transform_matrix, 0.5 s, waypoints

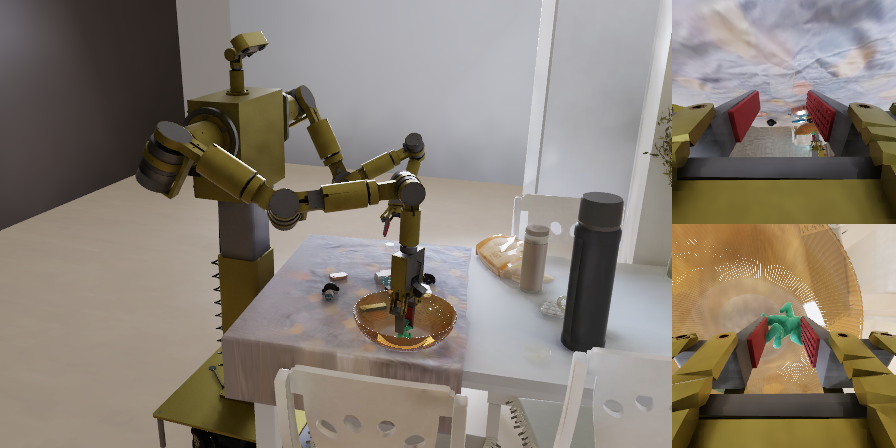R 610 -320 71, -1 -1 -100, -29 -96 1, 35. L 412 310 64, -3 -77 -64, 100 -5 1, 52. Camera 939 -1744 871, -32 88 -34, 94 34 0
right matrix: 0.958 -0.287 -0.013 0.610 -0.287 -0.958 -0.006 -0.320 -0.010 0.010 -1.000 0.071; gripper: 0.035
left matrix: 0.041 0.999 -0.035 0.412 0.635 -0.053 -0.771 0.310 -0.772 0.009 -0.636 0.064; gripper: 0.052

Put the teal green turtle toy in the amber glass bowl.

right matrix: 0.959 -0.283 -0.012 0.609 -0.283 -0.959 -0.009 -0.315 -0.009 0.012 -1.000 0.058; gripper: 0.000
